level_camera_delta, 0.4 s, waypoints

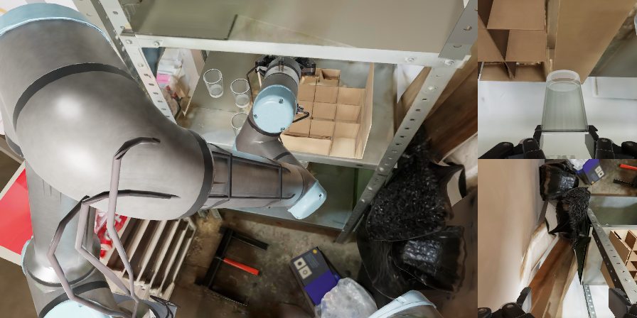R 422 326 224, 10 87 49, -98 0 20, 87. L 62 584 620, 15 42 89, -99 0 17, 52. Camera 751, -9 87 49, 99 11 0

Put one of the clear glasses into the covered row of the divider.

R500500500500500500501 L526502509500502500460
